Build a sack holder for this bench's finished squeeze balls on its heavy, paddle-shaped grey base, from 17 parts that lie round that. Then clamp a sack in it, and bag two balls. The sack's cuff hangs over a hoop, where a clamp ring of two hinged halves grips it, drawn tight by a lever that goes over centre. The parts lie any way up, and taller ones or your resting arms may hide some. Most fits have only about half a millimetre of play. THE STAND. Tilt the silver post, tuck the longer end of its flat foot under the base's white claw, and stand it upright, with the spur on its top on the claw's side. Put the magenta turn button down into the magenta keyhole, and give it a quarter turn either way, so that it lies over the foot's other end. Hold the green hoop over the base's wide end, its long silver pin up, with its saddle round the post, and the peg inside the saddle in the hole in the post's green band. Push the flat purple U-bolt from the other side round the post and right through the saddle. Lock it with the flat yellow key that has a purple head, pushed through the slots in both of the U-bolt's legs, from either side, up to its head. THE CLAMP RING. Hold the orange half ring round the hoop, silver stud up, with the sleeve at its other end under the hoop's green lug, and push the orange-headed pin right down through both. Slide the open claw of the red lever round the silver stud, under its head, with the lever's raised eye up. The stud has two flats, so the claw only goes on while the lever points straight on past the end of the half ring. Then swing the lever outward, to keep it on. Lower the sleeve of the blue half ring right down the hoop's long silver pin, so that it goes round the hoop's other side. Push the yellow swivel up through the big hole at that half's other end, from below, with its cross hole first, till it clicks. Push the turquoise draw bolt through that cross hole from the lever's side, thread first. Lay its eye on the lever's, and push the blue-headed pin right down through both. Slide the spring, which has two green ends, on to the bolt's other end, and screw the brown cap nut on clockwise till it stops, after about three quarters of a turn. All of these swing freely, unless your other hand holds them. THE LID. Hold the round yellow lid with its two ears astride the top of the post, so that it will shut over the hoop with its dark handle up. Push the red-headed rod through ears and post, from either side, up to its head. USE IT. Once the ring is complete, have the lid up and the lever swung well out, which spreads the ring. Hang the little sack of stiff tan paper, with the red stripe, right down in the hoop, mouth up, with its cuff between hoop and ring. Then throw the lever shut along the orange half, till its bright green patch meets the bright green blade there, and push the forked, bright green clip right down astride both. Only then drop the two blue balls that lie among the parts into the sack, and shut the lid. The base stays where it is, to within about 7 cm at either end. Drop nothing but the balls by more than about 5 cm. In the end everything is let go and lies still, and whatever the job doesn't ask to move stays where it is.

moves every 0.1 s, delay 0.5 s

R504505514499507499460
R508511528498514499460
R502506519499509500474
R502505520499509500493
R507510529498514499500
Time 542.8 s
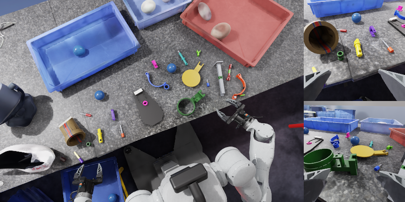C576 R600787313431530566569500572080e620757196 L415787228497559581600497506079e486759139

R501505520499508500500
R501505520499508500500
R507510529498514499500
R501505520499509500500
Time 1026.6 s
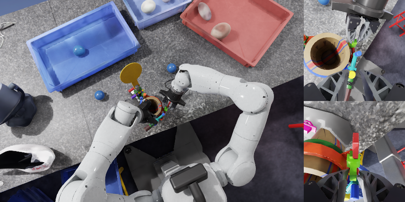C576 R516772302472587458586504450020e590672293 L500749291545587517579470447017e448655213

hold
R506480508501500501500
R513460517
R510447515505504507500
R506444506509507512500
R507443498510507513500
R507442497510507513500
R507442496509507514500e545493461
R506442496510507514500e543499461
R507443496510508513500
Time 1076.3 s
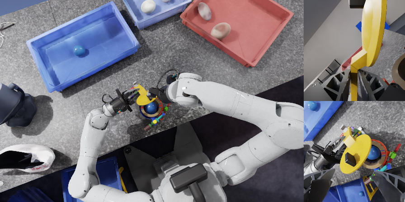C576 R501721305459590514589543487064e599649265 L482753325581501558540572444010e424737209

L501506498510500507491
L501505498509500506491
L501504498508500505491
L501505498508500506491
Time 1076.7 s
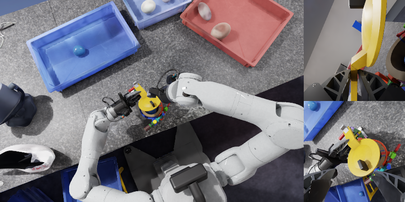C576 R501721305459590514589543487064e599649265 L484756323581500559530586458010e425739207

L500504499507499505491
L500503499506499504491
L500504500506500504491
L500504500506500504491
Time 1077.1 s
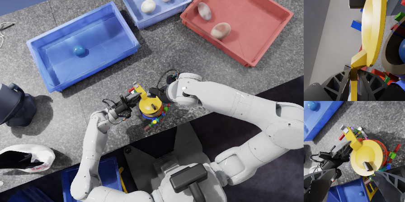C576 R501721305459590514589543487064e599649265 L484758322581501558521593470010e425741206

L500503500506500504491
L500503500506500504491
L500503500505499504491
L500503500505499504491
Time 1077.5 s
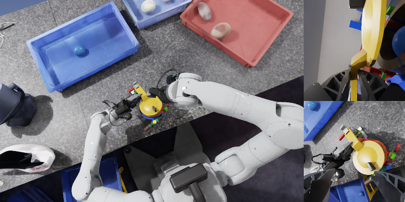C576 R501721305459590514589543487064e599649265 L485760322581501559514597480010e426743205

L500503500506500504491
L499503500506500504491e498497502
L499503500506500504491e498495502
L499504500506500504491
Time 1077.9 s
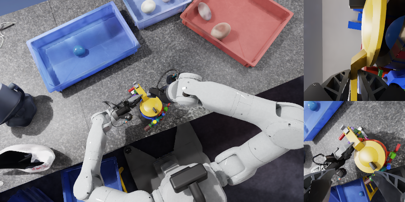C576 R501721305459590514589543487064e599649265 L485761321581501559508599487010e427744205

L500502500503500502491
hold
hold
hold
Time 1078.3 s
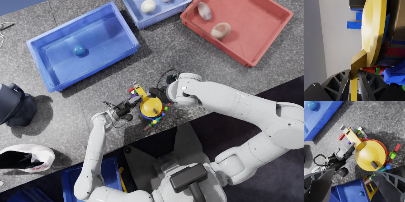C576 R501721305459590514589543487064e599649265 L485763321581501559501600497010e427745205

L499500501500499500514
L499500501500499500508
L500499500500500500505
hold
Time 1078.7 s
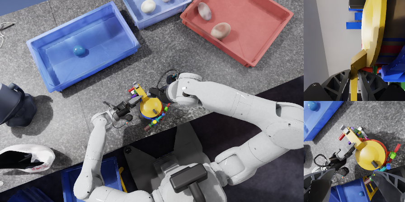C576 R501721305459590514589543487064e599649265 L485764321581501559499600500010e427745206

hold
hold
hold
hold
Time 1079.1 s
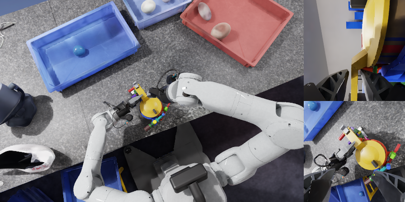C576 R501721305459590514589543487064e599649265 L485764321581501559499600500018e427744205

L495500496
L491500493
L489500493
L491500494
L492500494
L493501494e495491497
L493501495e494489498
L494501496
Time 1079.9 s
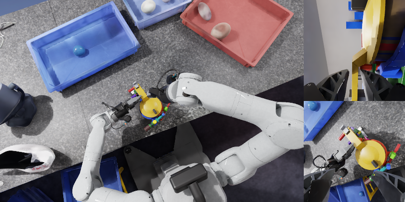C576 R501721305459590514589543487064e599649265 L482764319581501559499600500018e426743204

L494500496
L494500496
L496501497
L497501498
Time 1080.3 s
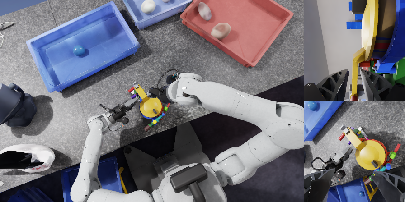C576 R501721305459590514589543487064e599649265 L479764317581501559499600500018e425741202

L497501498e497492500
L496501497e496491500
L495501498
L496500498
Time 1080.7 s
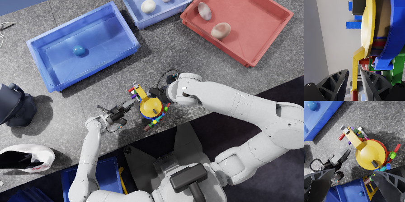C576 R501721305459590514589543487064e599649265 L477763316581501559499600500018e424740201

L496500498
L496501497
L496501498
L496501498e497492501
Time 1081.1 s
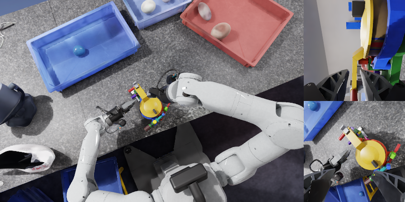C576 R501721305459590514589543487064e599649265 L476764314581501559499600500018e423738201

L496501498e497491501
L496501498
L496500498
L498500499
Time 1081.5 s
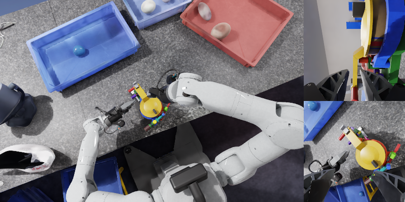C576 R501721305459590514589543487064e599649265 L474763313581501559499600500018e422737200

hold
hold
hold
hold
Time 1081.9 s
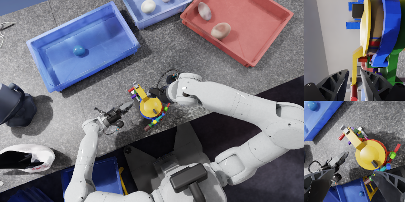C576 R501721305459590514589543487064e599649265 L473764312581501559499600500018e422735200

hold
hold
hold
hold
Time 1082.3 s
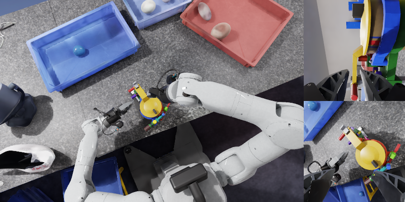C576 R501721305459590514589543487064e599649265 L472764312581501559499600500018e422735200

hold
hold
hold
hold
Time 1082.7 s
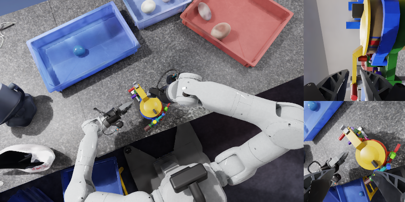C576 R501721305459590514589543487064e599649265 L473764312581501559499600500018e422735200

hold
hold
hold
hold
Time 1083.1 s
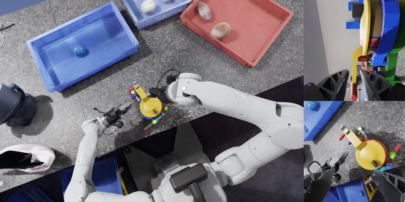C576 R501721305459590514589543487064e599649265 L473764312581501559499600500018e422735200

done
